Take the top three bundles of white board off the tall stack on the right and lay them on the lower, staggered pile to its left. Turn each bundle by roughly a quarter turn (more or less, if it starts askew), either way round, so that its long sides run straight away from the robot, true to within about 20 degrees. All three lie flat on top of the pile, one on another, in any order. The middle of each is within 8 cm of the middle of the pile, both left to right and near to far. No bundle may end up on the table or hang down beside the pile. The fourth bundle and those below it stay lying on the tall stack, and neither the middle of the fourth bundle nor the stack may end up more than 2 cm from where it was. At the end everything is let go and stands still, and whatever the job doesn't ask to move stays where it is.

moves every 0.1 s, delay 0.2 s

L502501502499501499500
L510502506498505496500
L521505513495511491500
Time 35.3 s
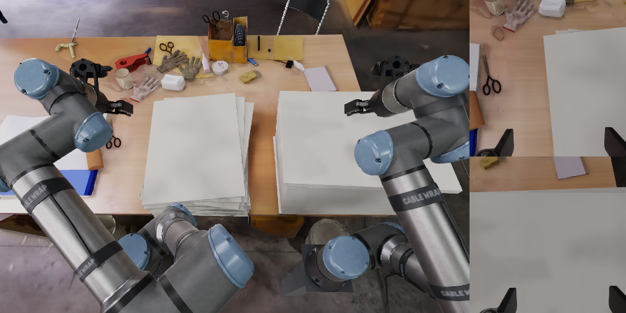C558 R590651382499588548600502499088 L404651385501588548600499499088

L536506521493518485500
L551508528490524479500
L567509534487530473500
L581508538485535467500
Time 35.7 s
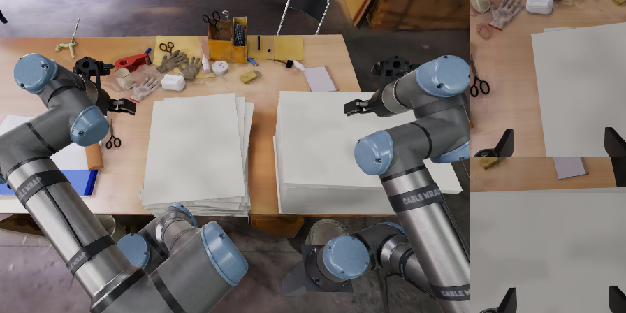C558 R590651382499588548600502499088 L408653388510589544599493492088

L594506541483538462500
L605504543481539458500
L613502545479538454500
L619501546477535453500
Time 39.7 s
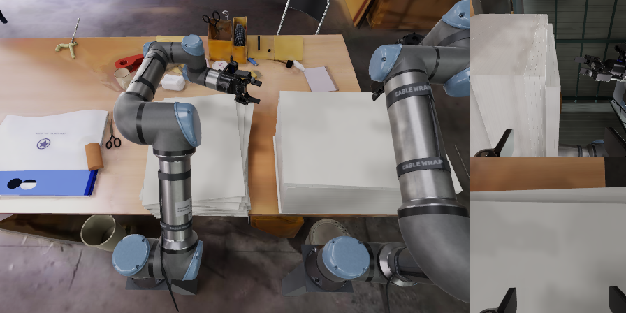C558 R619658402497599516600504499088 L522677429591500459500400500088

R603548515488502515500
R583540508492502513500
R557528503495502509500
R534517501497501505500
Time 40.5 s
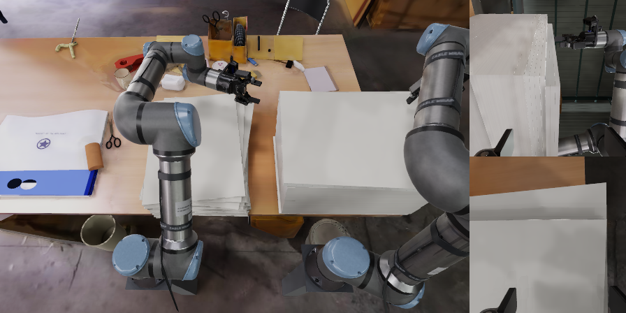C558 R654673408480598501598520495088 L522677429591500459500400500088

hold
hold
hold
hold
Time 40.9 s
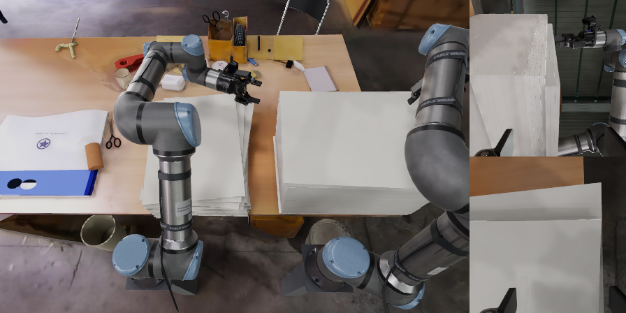C558 R655674408479598501598521495088 L522676429591500459500400500088

hold
R498501500
R498502500
R498503499
R497503499
R497503499
R497503499
R497503500
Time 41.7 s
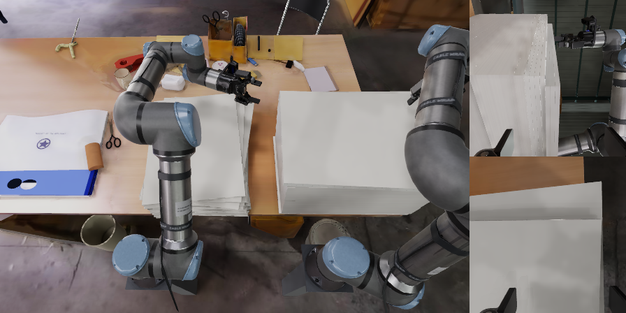C558 R655674408479598501598521494088 L522676429591500459500400500088

R498503500
R498503500
R499503500
R499503500
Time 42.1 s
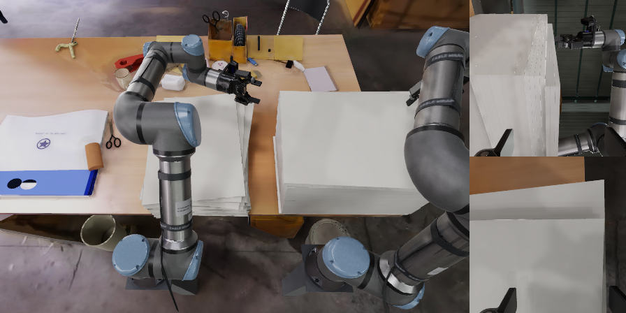C558 R655675408479598501598521494088 L522676429591500459500400500088

R499503500
R499503500
R499503500
R499503500
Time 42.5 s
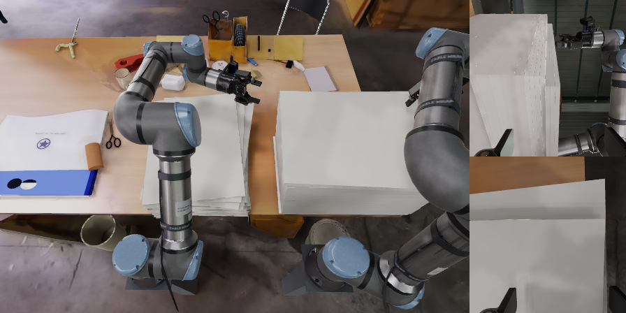C558 R655676408479598501598521494088 L522676429591500459500400500088

R499503500
R499503500
R499503500
R499502500
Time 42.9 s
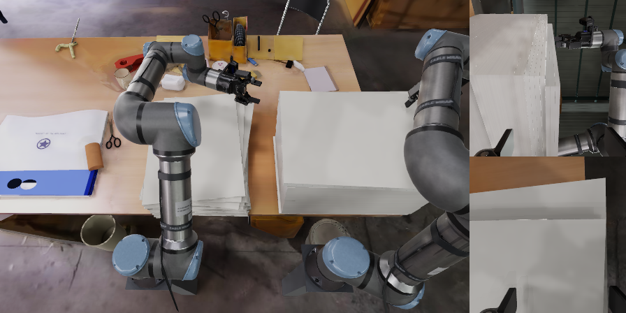C558 R655677408479598501598521494088 L522676429591500459500400500088

R499502500
R499503500
R499503500
R499503500
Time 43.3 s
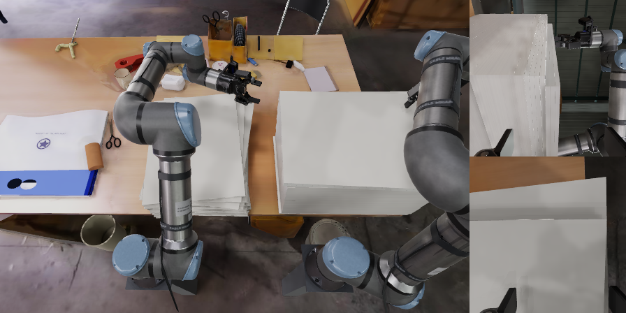C558 R655678408479598501598521494088 L522676429591500459500400500088

R499503500
R499503500
R499502500
R499502500
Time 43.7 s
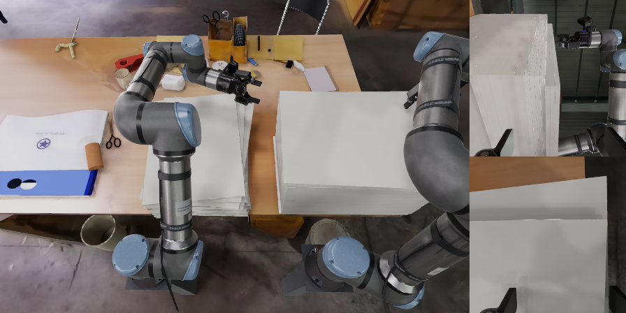C558 R655679408479598501598521494088 L522676429591500459500400500088

R499503500
R499502500
R499503500
R499502500
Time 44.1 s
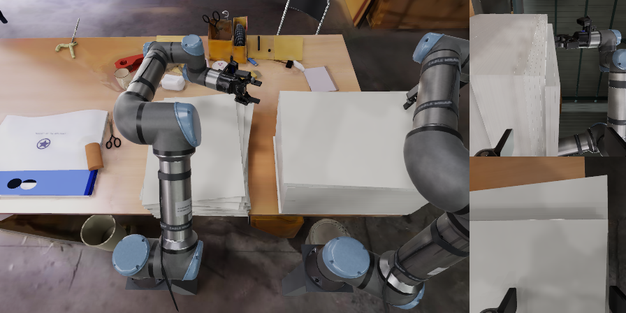C558 R655680408479598501598521494088 L522676429591500459500400500088

R499502500
R499502500
R499503500
R499503500
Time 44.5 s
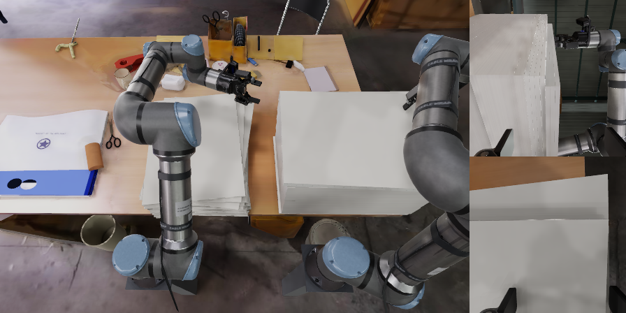C558 R655681408479598501598521494088 L522676429591500459500400500088

R500500500
hold
R500499500
R500498499
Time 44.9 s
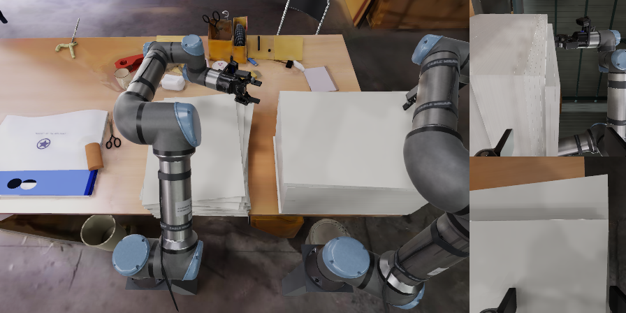C558 R655681408479598501598521495088 L522676429591500459500400500088

hold
hold
hold
hold
hold
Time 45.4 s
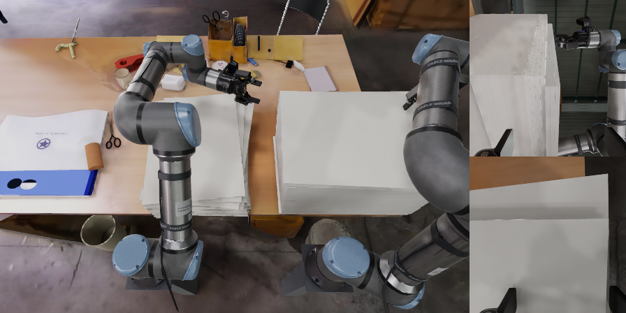C558 R655680408479598501598521495088 L522676429591500459500400500088

R500499500
R499498501
R499498501
R498499501
R497499501
R495500501
R494500501
R493500500
R492500500
R491500500
R491500501
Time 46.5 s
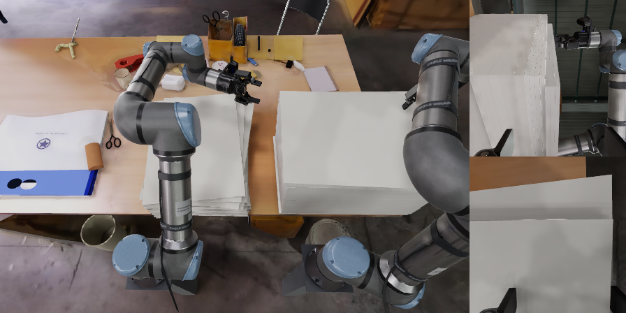C558 R654680408479598501598521494088 L522676429591500459500400500088

R491501501
R491501501
R492501501
R492501501
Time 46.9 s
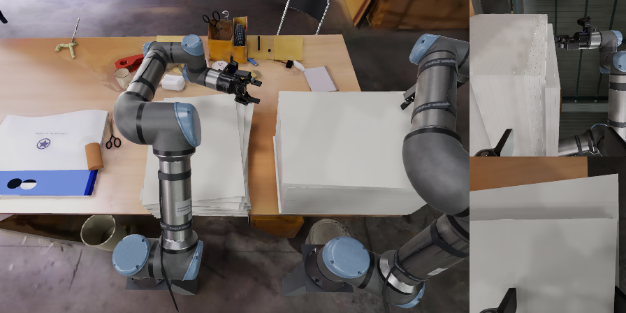C558 R652680408479598501598521494088 L522676429591500459500400500088

R492501501
R492501501
R492501501
R492501500
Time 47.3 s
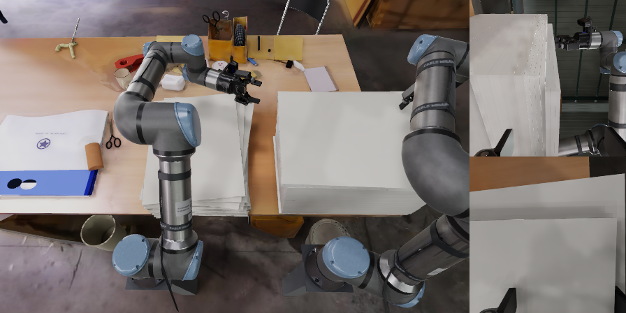C558 R651680408479598501598521494088 L522676429591500459500400500088

R493501500
R493502500
R493502500
R493502501
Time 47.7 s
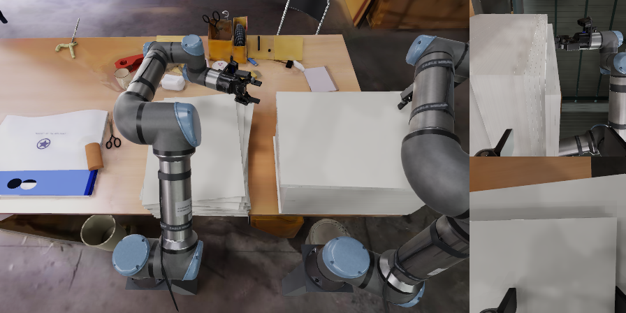C558 R650680408479598501598521494088 L522676429591500459500400500088

R493501501
R493501501
R493501501
R493500501
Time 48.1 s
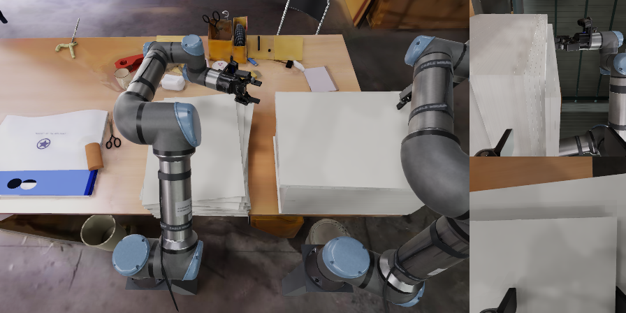C558 R649680408480598501598521494088 L522676429591500459500400500088

R493500500
R494500500
R495500500
R496501500
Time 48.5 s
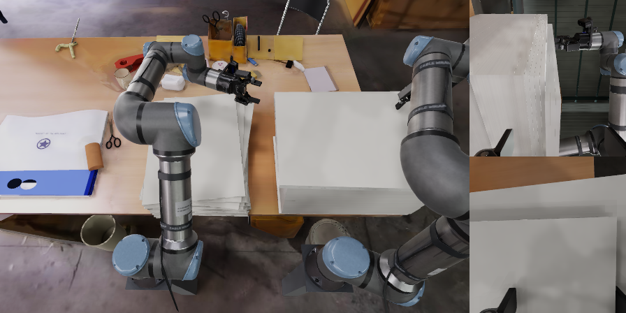C558 R648680408479598501598521494088 L522676429591500459500400500088

R497501500
R500500500
hold
R501500500
R502500500
R502500501
R502501501
hold
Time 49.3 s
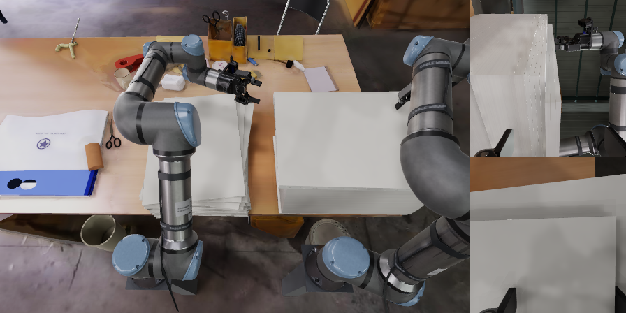C558 R648680408479598501598521495088 L522676429591500459500400500088

hold
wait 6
R500499500 L505500498500500500465
R501498500 L511500497500500500465
R502498500 L517500495500499500465
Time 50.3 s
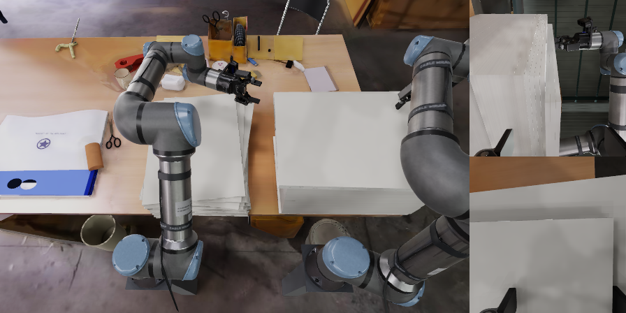C558 R648680408479598501598521495088 L522676429591500459500400500088

R503497500 L521500494
R503498500 L519500494500499500471
R503494500 L520499494500499500486
R504490499 L521499493
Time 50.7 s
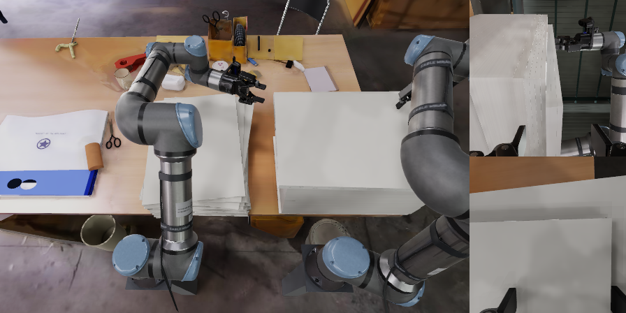C558 R648680408479598501598521495088 L525677429591500459500400500059

R504487499 L522499493
R504484499 L523499493
R503486500 L520498494
R503484500 L515498495
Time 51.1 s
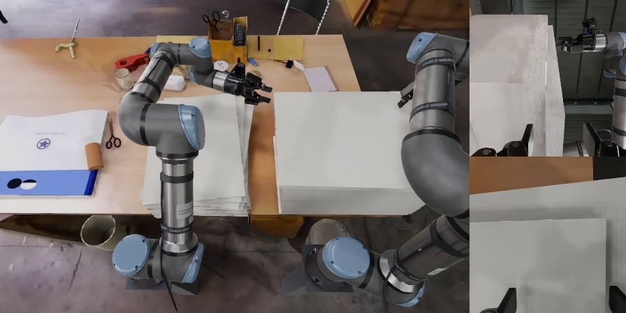C558 R649678408479598501598521495088 L530677427592500460500400500052

R502482500 L511498496
R502481500 L507498497
R502481500 L505499498
R502481500 L504499498
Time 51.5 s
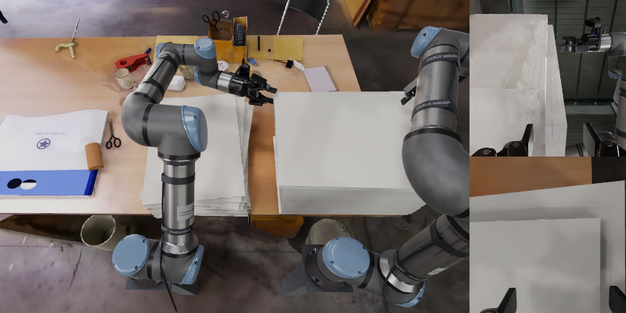C558 R650674408479598501598521495088 L534677426592500460500400500052

R502483499 L503499498
R501484499 L503498498
R501486499 L503498498
R501488500 L502499498500499500460
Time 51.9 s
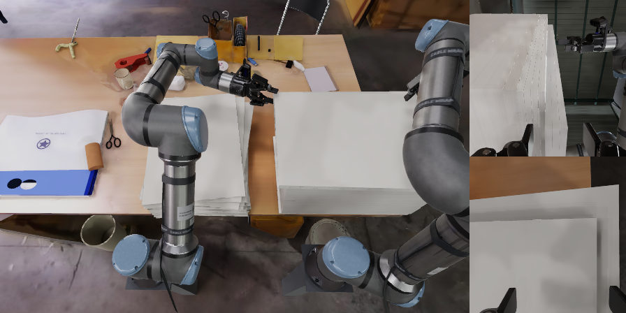C558 R650669408479598501598521495088 L535677426592500460500400500052

R501489500 L501499499500499500460
R501490500 L501499499500499500460
R500491500
R500491500 L500499500500500500460
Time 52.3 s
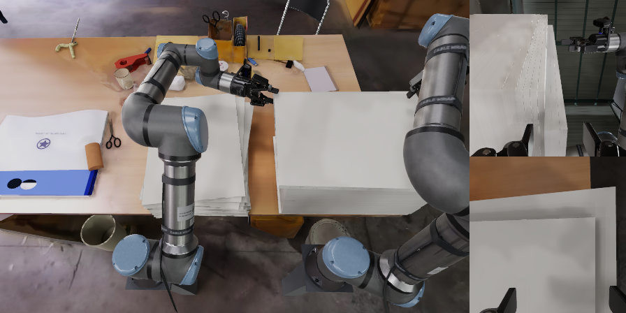C558 R650666408479598501598521495088 L535677425592500460500400500049

R500492499 L500499500500500500470
R500493499 L500498500500501500479
R500494500 L500498500500501500479
R500494500 L500498500500501500479
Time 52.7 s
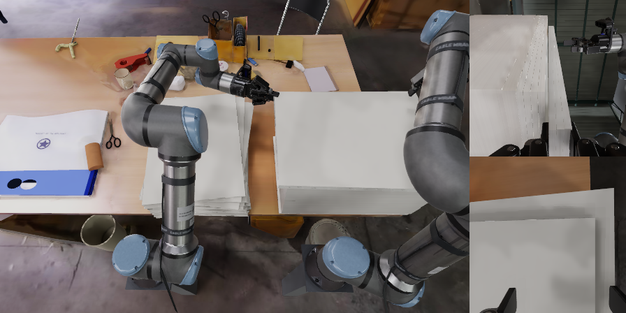C558 R650664408479598501598521495088 L535677425592500461500400500022

R500495500
R500495500
R500496500
R500496500
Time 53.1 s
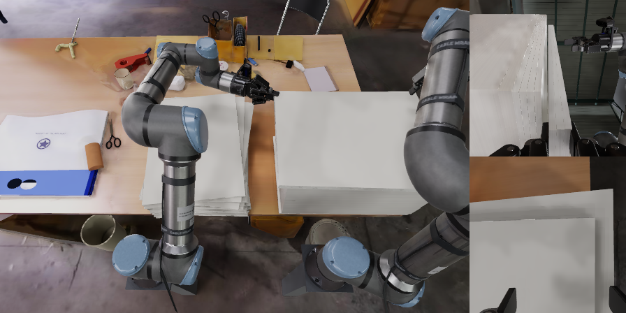C558 R650663408479598501598521495088 L535676425592500460500400500022

R500496500
R500496500
R500496500
R500496500
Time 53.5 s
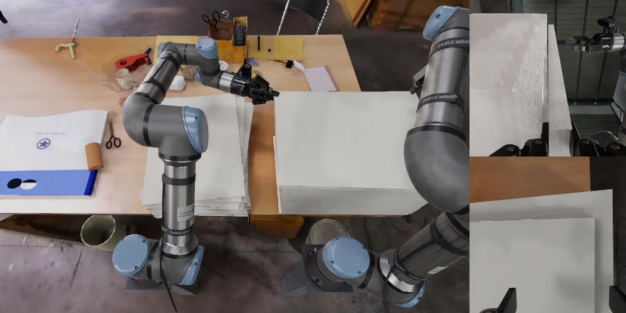C558 R650662408479598501598521495088 L535676425592500460500400500022

R500496500
R500496500
R500497500
hold
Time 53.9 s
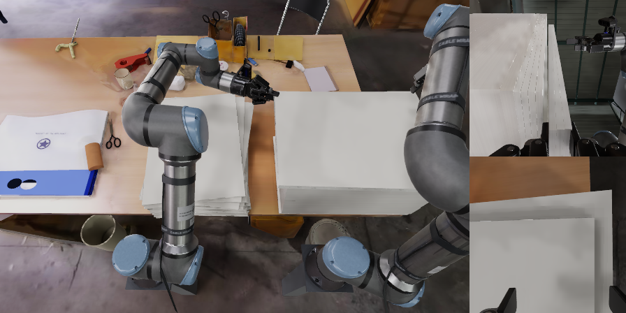C558 R650661408479598501598521495088 L535676425592500460500400500022

hold
hold
hold
hold
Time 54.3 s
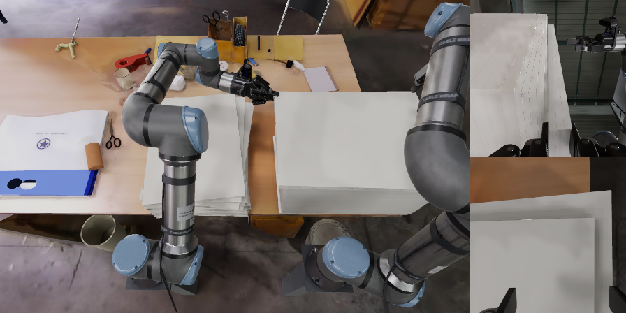C558 R650660408479598501598521495088 L535677425592500460500400501022

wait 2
L499499500
L498500500
L495500501500499500490
L492500501
L488499502
L484499504501498500490
L482499504
L480499504
L479499504500498500490
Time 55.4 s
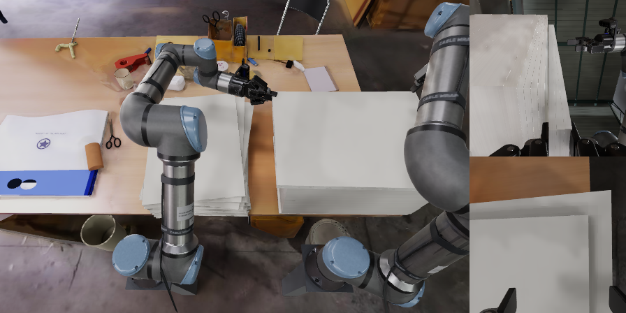C558 R650660408479598501598521495088 L533677426592500461500400500022

L479499504
L478499504
L478499504500498500490
L478499503
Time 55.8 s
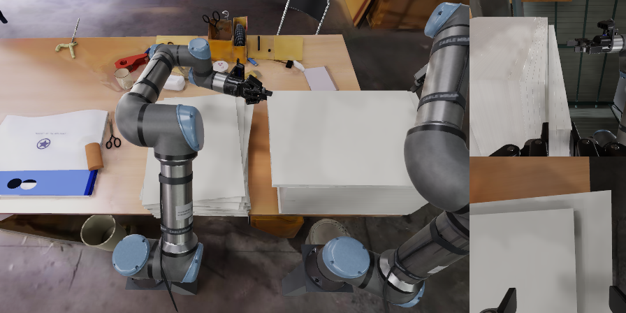C558 R650660408479598501598521495088 L528677427593500462500400500022

L478499503500498500490
L478500503500498500490
L478500503500498500490
L478500502500497500490
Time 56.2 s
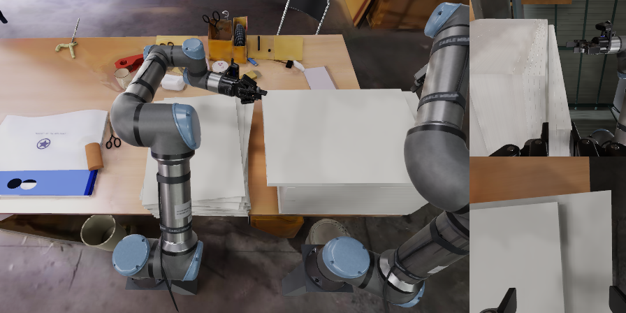C558 R650660408479598501598521495088 L523677427593500463500400500022

L477499502
L477499502
L477499501501498500490
L477499501501498500490
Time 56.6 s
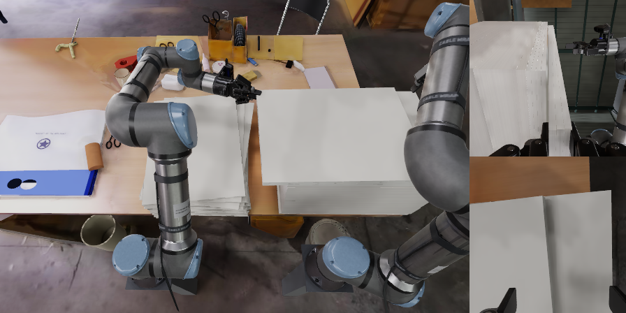C558 R650660408479598501598521495088 L518677428594500465500400501022

L477499500501498500490
L477499500500497500490
L476499500
L476499499500497500490
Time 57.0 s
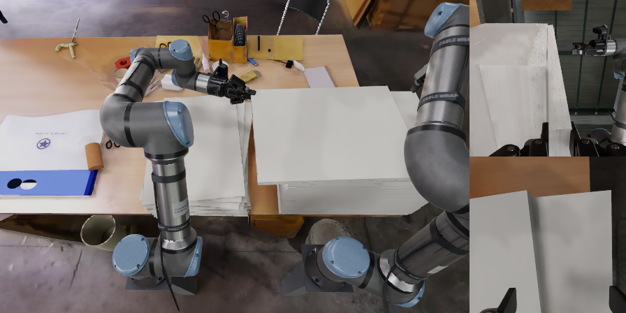C558 R650660408479598501598521495088 L513677428594500467500400500022

L476499499
L476500498500497500490
L475500497
L475500497500497500490
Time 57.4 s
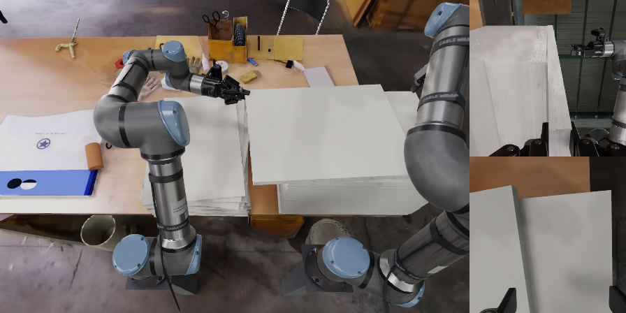C558 R650660408479598501598521495088 L508677428595500469500400500022

L475499496500497500490
L481499497
L481499496500497500490
L480499495
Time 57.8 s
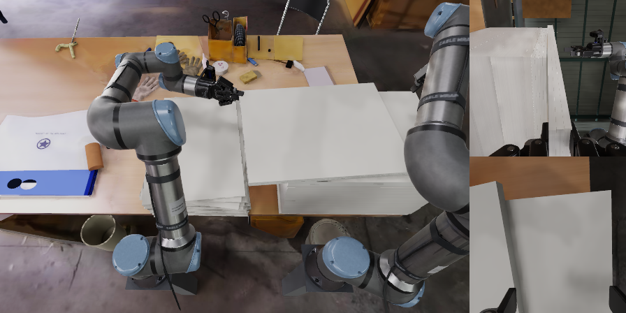C558 R650660408479598501598521495088 L502677427596500471500400500022

L483500496
L482500495500497500490
L481500494500497500490
L483499494
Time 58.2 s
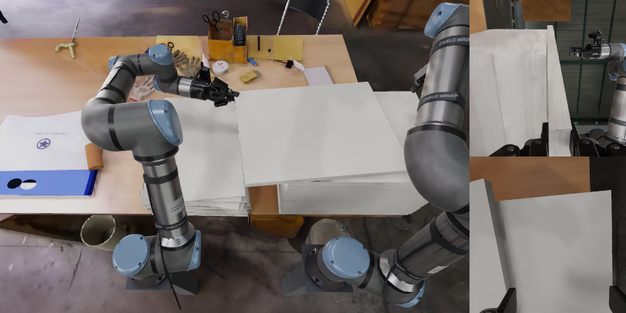C558 R650660408479598501598521495088 L498677426596500473500400500022

L482499493500497500490
L481499491500497500490
L483500492500497500490
L482500490500497500490
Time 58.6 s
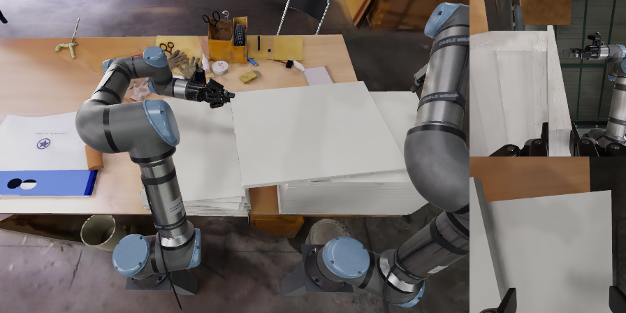C558 R650660408479598501598521495088 L494677425597500475500400501022

L481500489501496500490
L483500490501497500490
L483499489501497500490
L483499488500496500490
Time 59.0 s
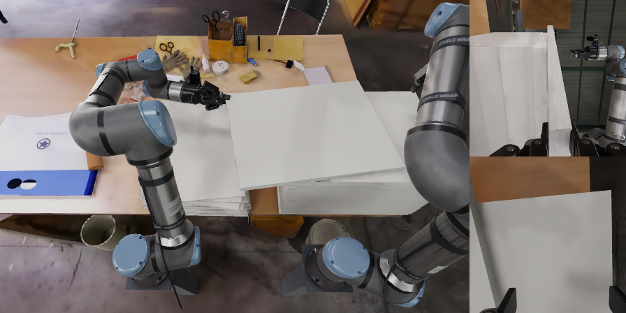C558 R650660408479598501598521495088 L490677422597500478500400500022

L485499489500497500490
L485500487500496500490
L485500486500496500490
L486500487500497500490
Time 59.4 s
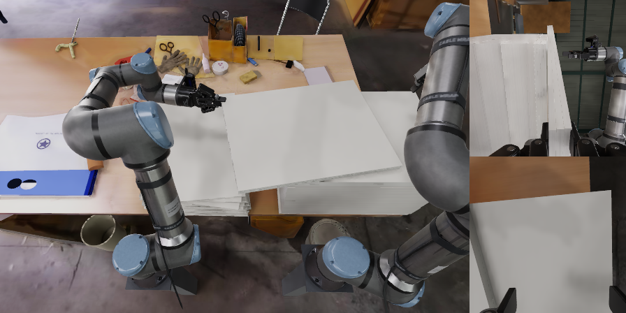C558 R650660408479598501598521495088 L486676420598500480500400500022

L486500485500496500490
L486500484500496500490
L488500485500497500490
L488500484500496500490
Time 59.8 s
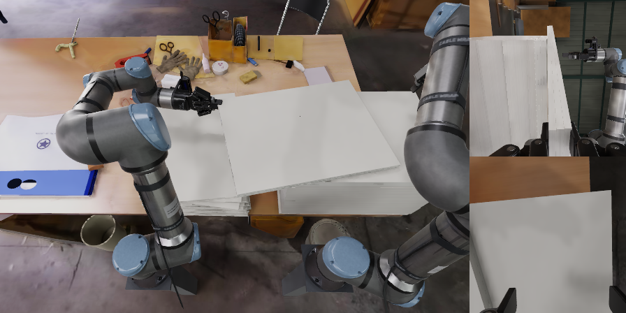C558 R650660408479598501598521495088 L483676416599500483500400500022

L488500483500496500490
L490500484500497500490
L490500483500496500490
L490500482500496500490
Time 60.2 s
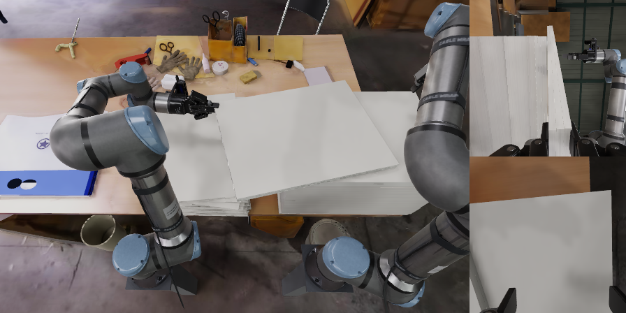C558 R650660408479598501598521495088 L480676412599500486500400500022

L492500483500497500490
L492500482500496500490
L492500481500496500490
L493500483500497500490
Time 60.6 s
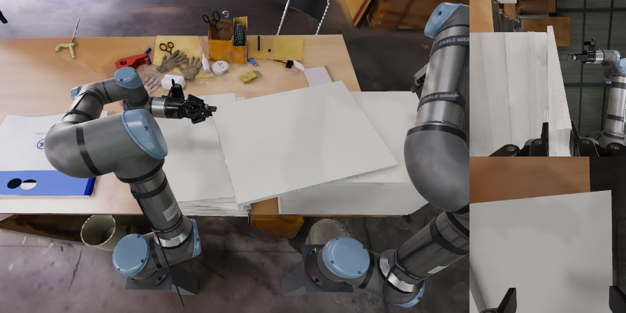C558 R650660408479598501598521495088 L478676408599500489500400500022

L493500481500496500490
L494500480500496500490
L495500482500497500490
L495500481500496500490
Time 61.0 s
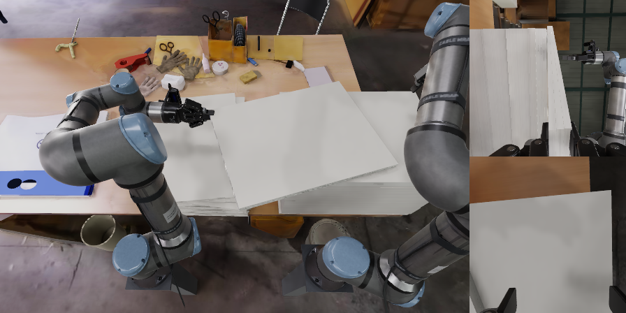C558 R650660408479598501598521495088 L476676404600500492500400500022

L496500480500496500490
L496500481500497500490
L496500480500497500490
L497500479500496500490
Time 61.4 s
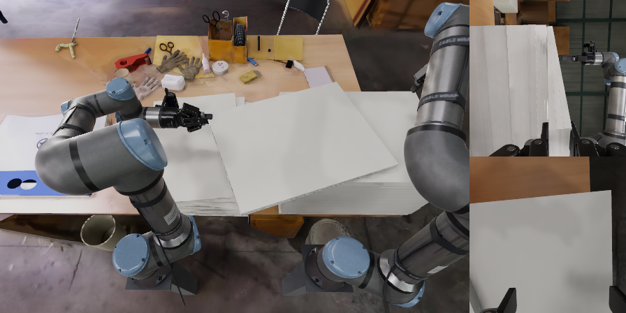C558 R650660408479598501598521495088 L475676399600500496500400500022

L497500481500497500490
L498500480500496500490
L498500479500496499490
L499500481500497499490
